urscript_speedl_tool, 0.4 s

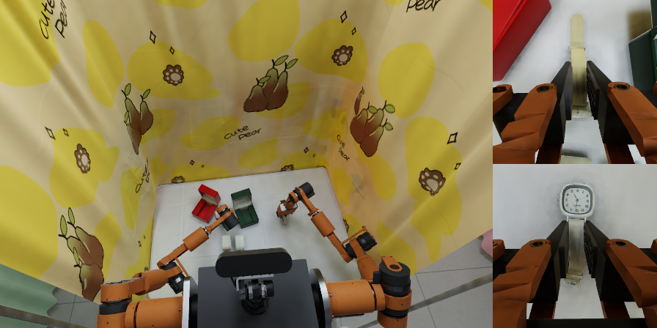R 153 1458 669, -6 98 20, 97 0 25, 13. L -150 1458 658, -6 95 31, 98 0 19, 12. Camera 1481, -2 82 57, 100 3 0

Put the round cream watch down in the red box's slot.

speedl(in_tool([0.002, -0.002, -0.030, 0.00, 0.00, 0.00]), a=5) # right
rq_move(227) # right
speedl(in_tool([0.001, 0.000, -0.001, 0.00, 0.00, 0.00]), a=5) # left
rq_move(230) # left
